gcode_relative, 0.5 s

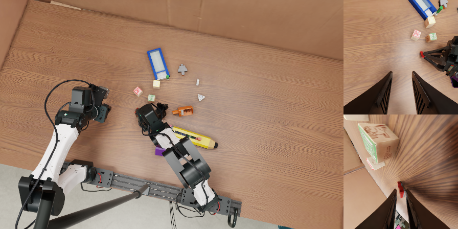R 309 113 26, 40 62 -67, -62 -36 -70, 19. L 276 234 131, 45 -15 -88, -16 -98 8, 37. Camera 55 -100 1172, 23 5 -97, 21 -98 0

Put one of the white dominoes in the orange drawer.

T1 G91 G1 X-15.0 Y-21.1 Z32.9 A0.0 B-0.1 C0.0 S19.5
T2 G91 G1 X0.0 Y0.0 Z0.0 A0.0 B0.0 C0.0 S37.8
